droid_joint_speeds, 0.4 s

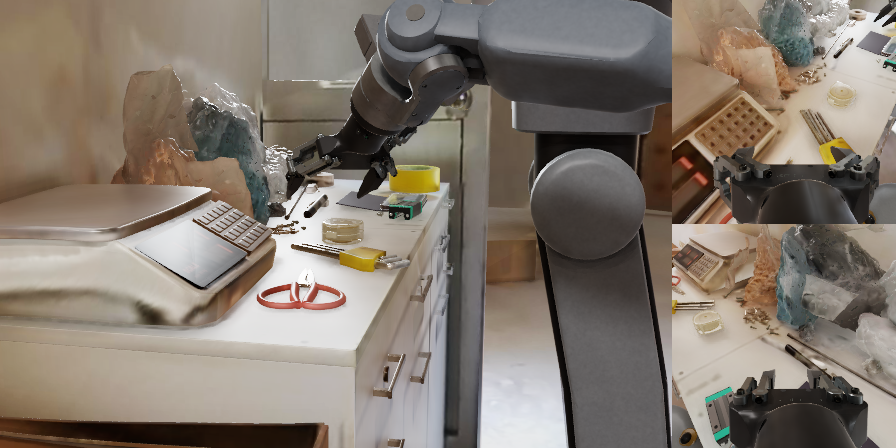R joints -101 33 60 106 32 -13 -53, 373 -341 99, 51 60 -62, 77 -64 0, 41. L joints 97 -48 -53 -130 -14 33 50, 332 194 109, 49 -58 -65, -80 -60 -6, 98. Camera 94 1233 276, 20 -96 -19, -98 -21 0

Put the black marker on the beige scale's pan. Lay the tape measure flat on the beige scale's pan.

[0.98, -0.47, -1.02, -0.61, 0.08, 0.44, -0.37, 0.61, -0.80, 0.38, 0.81, 0.21, 0.02, 0.06, 0.16, 0.06]
